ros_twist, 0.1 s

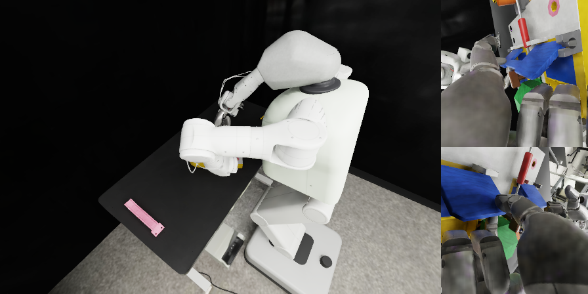R 411 -80 93, -58 23 -78, -80 -35 49, 5, tips -39 -89 191, -39 -100 192, -24 -79 96, -4 -83 91, 16 -88 80. L 331 32 96, -13 -84 -52, 75 26 -61, 92, tips -57 44 199, -58 153 198, -25 76 100, -5 79 94, 14 83 85. Camera -22 656 935, 36 -57 -74, -84 -54 0

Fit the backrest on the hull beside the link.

right_twist: {linear: {x: -0.014, y: -0.009, z: 0.010}, angular: {x: 0.22, y: -0.31, z: 0.00}}
right_gripper: {position: 0.000}
right_thumb: {thumb_x: 0.000, thumb_y: 0.000, thumb_z: 0.000}
right_index: {index_x: 0.000, index_y: 0.000, index_z: 0.000}
right_middle: {middle_x: 0.000, middle_y: 0.000, middle_z: 0.000}
right_ring: {ring_x: 0.000, ring_y: 0.000, ring_z: 0.000}
right_little: {little_x: 0.000, little_y: 0.000, little_z: 0.000}
left_twist: {linear: {x: 0.000, y: 0.000, z: 0.000}, angular: {x: 0.00, y: 0.00, z: 0.00}}
left_gripper: {position: 0.095}
left_thumb: {thumb_x: 0.000, thumb_y: 0.000, thumb_z: 0.000}
left_index: {index_x: 0.000, index_y: 0.000, index_z: 0.000}
left_middle: {middle_x: 0.000, middle_y: 0.000, middle_z: 0.000}
left_ring: {ring_x: 0.000, ring_y: 0.000, ring_z: 0.000}
left_little: {little_x: 0.000, little_y: 0.000, little_z: 0.000}
